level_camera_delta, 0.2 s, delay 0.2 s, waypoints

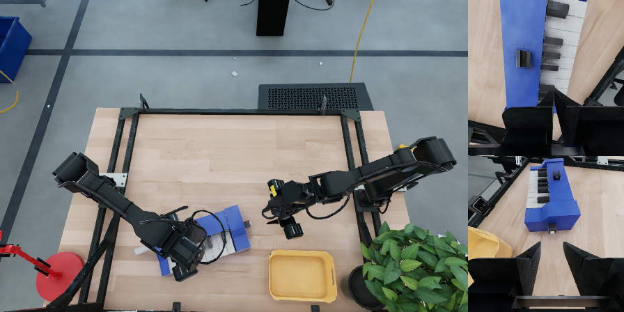R 97 911 204, -67 72 -20, -26 3 96, 36. L -173 902 101, 7 100 -6, 42 -8 -90, 0. Camera 1013, -1 91 42, 100 2 0

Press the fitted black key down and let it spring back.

R500499501500501500501 L629518537494486487500
